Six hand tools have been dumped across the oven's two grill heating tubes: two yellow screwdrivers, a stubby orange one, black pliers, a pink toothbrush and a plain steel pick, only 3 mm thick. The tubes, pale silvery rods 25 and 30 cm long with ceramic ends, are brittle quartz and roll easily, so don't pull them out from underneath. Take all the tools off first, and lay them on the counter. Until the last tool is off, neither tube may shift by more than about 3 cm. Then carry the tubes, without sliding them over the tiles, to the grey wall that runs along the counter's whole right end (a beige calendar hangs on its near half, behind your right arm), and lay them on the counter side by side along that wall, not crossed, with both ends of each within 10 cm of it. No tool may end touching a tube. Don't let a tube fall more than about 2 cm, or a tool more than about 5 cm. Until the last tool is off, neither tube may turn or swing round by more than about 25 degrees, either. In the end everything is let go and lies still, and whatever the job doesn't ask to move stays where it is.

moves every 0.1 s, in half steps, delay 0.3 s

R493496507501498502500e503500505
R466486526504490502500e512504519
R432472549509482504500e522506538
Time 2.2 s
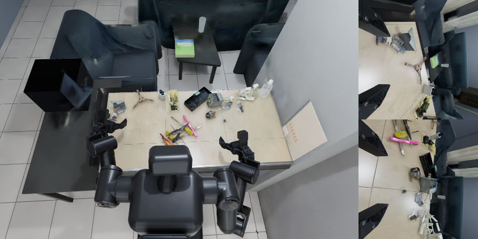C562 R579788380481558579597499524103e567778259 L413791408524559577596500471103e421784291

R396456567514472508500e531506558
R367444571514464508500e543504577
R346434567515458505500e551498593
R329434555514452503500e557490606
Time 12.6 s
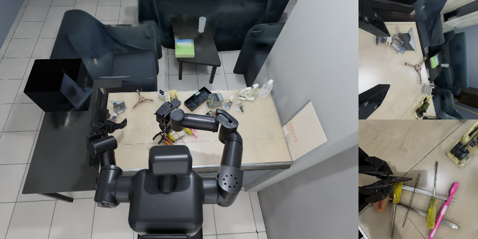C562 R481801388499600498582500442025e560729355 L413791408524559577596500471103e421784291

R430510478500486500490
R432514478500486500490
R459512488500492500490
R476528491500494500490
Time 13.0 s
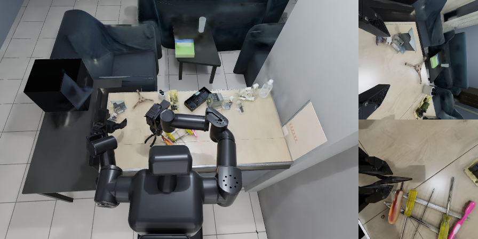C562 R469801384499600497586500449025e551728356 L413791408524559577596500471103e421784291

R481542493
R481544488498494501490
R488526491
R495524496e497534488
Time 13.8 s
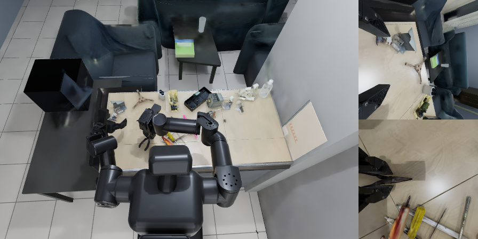C562 R460810382498600498590501456025e541735354 L413791408524559577596500471103e421784291

R495514496
R494514499
R497514499501500502490
R498510497
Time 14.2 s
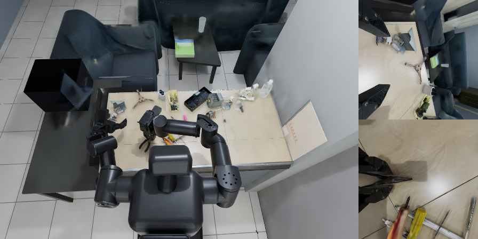C562 R460814381497600497590501456025e541738353 L413791408524559577596500471103e421784291

R500506496
R499506498
R500506500
R499504498
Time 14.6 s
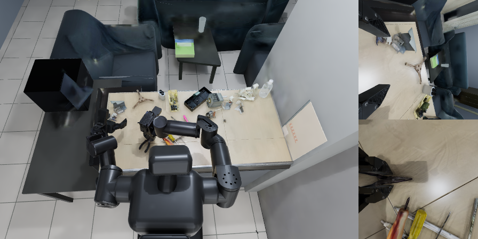C562 R459815381497600498590502456025e541739352 L413791408524559577596500471103e421784291

R499504498
hold
hold
hold
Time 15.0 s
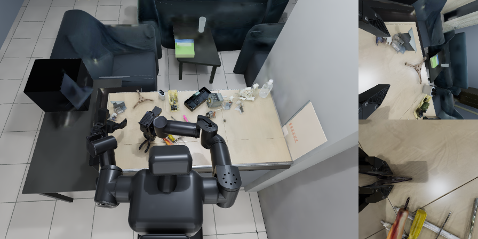C562 R459815381497600498590502456025e542739352 L413791408524559577596500471103e421784291

hold
R502504499500500500514
R505506497500500500513
R505504497499500498511
R504502500499500498505e502492503
hold
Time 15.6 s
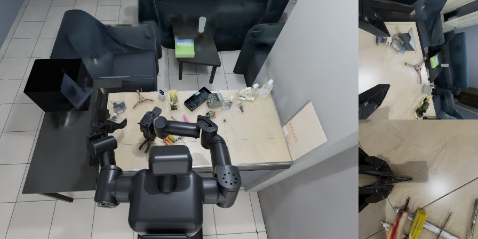C562 R459816381496600498590502456033e542739352 L413791408524559577596500471103e421784291

R502498503
hold
hold
R501472502
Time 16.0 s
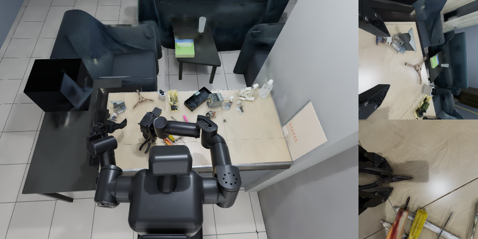C562 R460817380497600497590501456037e542738352 L413791408524559577596500471103e421784291

R501448502
R501432506506486501481
R505432504508474502481
R526444507510466501485
R543456513512464500495e556446517
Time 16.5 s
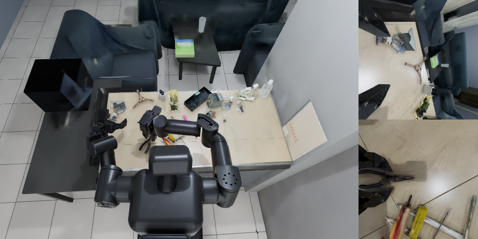C562 R460810380497600498591501458035e543736354 L413791408524559577596500471103e421784291

R560476517512464500500e565448514
R567490520513464499500
R572502517512464500500
R570502513512464500500
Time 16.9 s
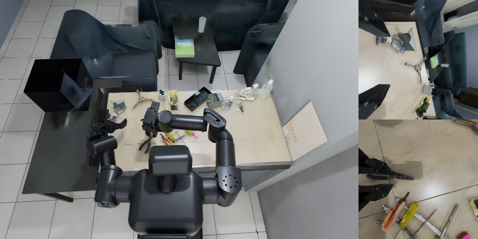C562 R466800381496600505599505485019e553728356 L413791408524559577596500471103e421784291

R570500513511464498500
R567500513511464498500e557462493
R568500514512464500500e556462491
R572500517511464498500
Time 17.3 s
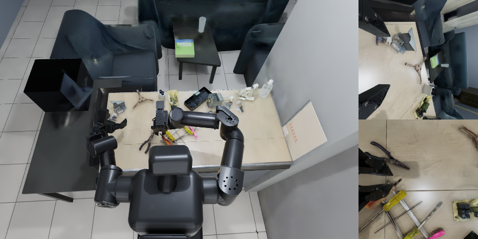C562 R480800384493599511599505513019e566722356 L413791408524559577596500471103e421784291

R565500514511468498500
R554500511509472499500
R544500506506478499500
R526498505504490500500
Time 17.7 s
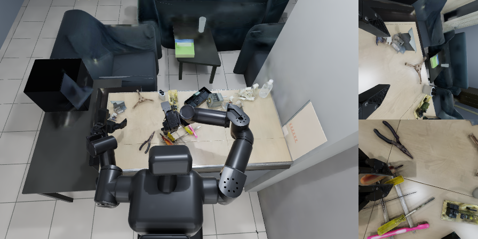C562 R491801386490598516593503536019e575717354 L413791408524559577596500471103e421784291

R520500502503490501500
R520500502503488501500
R522498505502490499500
R518498503502490499500
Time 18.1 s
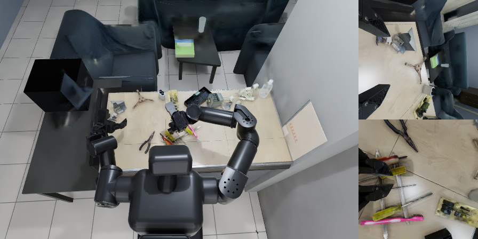C562 R498801387487597519587502549019e581714352 L413791408524559577596500471103e421784291

R517500504503492501500
R517500504503494501500
R513500502502494499500
R511498503502494499500
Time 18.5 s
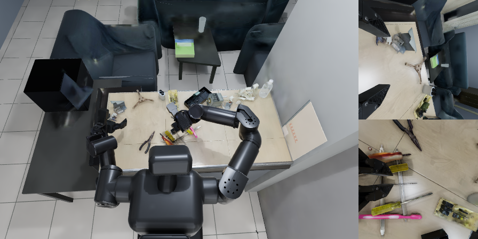C562 R502801388486597520583501555019e583713351 L413791408524559577596500471103e421784291

R511498503503494501500
R508498502
hold
hold
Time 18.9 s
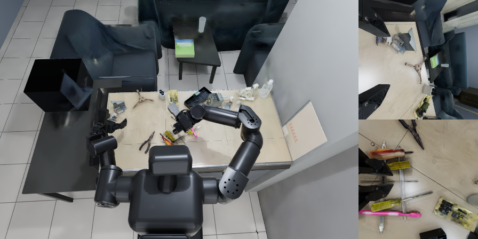C562 R504801389486597520581500558019e585713350 L413791408524559577596500471103e421784291

hold
R500522500
R501544502
R501560497
R501562494
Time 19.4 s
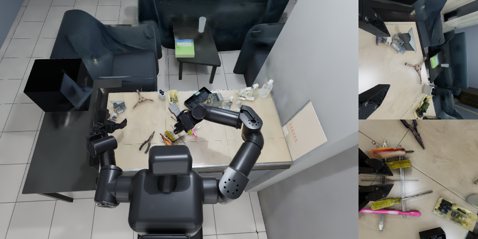C562 R504801389485597521581499559019e585714350 L413791408524559577596500471103e421784291

R500550496
R501540494
R498522497497502499489
R500512496497502499489
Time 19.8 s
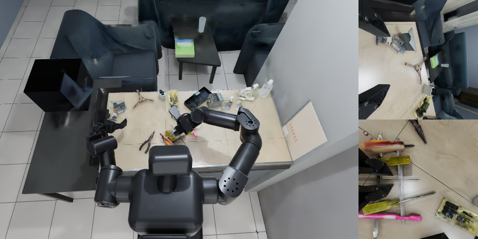C562 R504811390485597522581499559019e585718350 L413791408524559577596500471103e421784291

R499506498500502500490
R502506499
R501504497500500500494
R502504499
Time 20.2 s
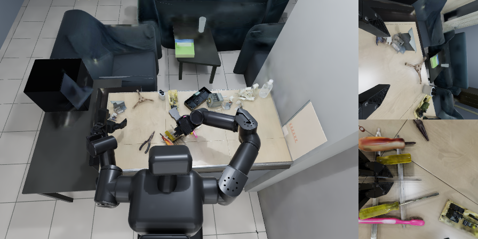C562 R504815389485597521581500559008e584720350 L413791408524559577596500471103e421784291

R502504499
R501504497
R501504497
R501492497
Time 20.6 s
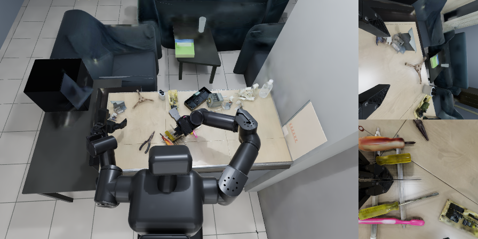C562 R504815389485597521581500559002e584720350 L413791408524559577596500471103e421784291

R501478497
R501460502
R500446507
R498442508
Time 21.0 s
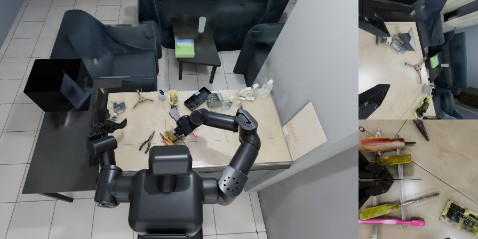C562 R504814388485597520581500558002e584719350 L413791408524559577596500471103e421784291

R498442508
R498462508
R500482507
R499494503
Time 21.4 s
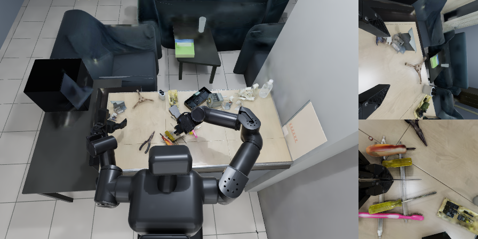C562 R505804388485597520581500558002e585716350 L413791408524559577596500471103e421784291

R499494503
R499494503
R499494503
R499496503
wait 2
